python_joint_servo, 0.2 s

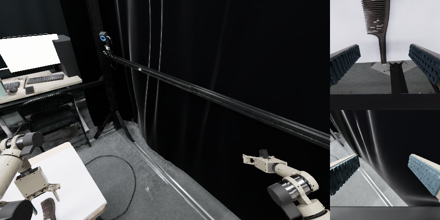R joints 119 -88 67 83 -9 -60 -154, 591 -433 192, 80 -2 -61, -1 -100 1, 76. L joints -124 -86 83 -63 -11 114 -35, 394 506 97, -26 -22 -94, 64 -77 0, 76. Base. Camera 71 1 826, 83 0 -56, 0 -100 0
right.servo_j([2.069, -1.529, 1.176, 1.446, -0.160, -1.051, -2.685])
right.gripper.move(0.076)
left.servo_j([-2.168, -1.492, 1.455, -1.105, -0.198, 1.998, -0.613])
left.gripper.move(0.076)
base.move(0.000, 0.000, 0.000)

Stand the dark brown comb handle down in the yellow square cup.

left.servo_j([-2.160, -1.491, 1.448, -1.079, -0.208, 1.980, -0.613])
left.gripper.move(0.060)
